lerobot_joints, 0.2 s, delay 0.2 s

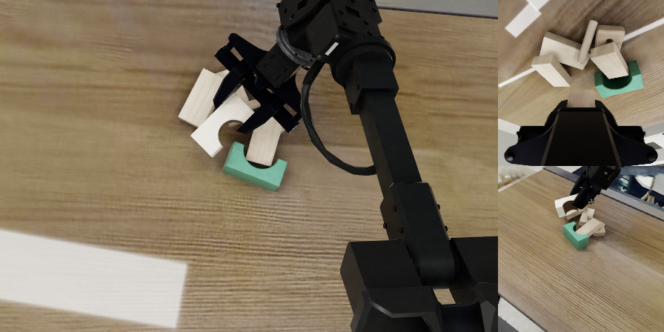R joints 1 35 -12 23 86 42, 361 73 77, -32 39 -87, -73 -68 -3, 28. Camera 150 199 725, 23 -20 -95, -4 -98 19
{"j1.pos": 1.2, "j2.pos": 35.1, "j3.pos": -11.6, "j4.pos": 23.4, "j5.pos": 86.2, "j6.pos": 41.7, "grip.pos": 51}

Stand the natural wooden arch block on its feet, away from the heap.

{"j1.pos": 5.8, "j2.pos": 22.4, "j3.pos": 4.3, "j4.pos": 16.8, "j5.pos": 70.8, "j6.pos": 39.5, "grip.pos": 29}
